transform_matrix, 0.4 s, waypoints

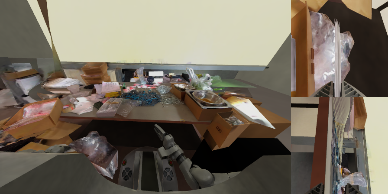R 206 -62 22, 88 48 1, -1 -1 100, 27. L 41 521 5, 63 22 -75, 77 -27 57, 8. Base. Camera -236 23 564, 86 0 -51, 0 -100 0
right matrix: -0.476 -0.006 0.879 0.206 0.879 -0.006 0.476 -0.062 0.002 1.000 0.009 0.022; gripper: 0.027
left matrix: 0.076 0.774 0.628 0.041 0.939 -0.267 0.216 0.521 0.335 0.574 -0.748 0.005; gripper: 0.008
base: 0.000 0.000 0.000

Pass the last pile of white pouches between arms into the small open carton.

right matrix: -0.281 -0.002 0.960 0.222 0.960 -0.008 0.281 -0.171 0.007 1.000 0.005 0.013; gripper: 0.028
left matrix: 0.067 0.910 0.408 -0.009 0.888 -0.241 0.391 0.583 0.454 0.336 -0.825 -0.022; gripper: 0.002
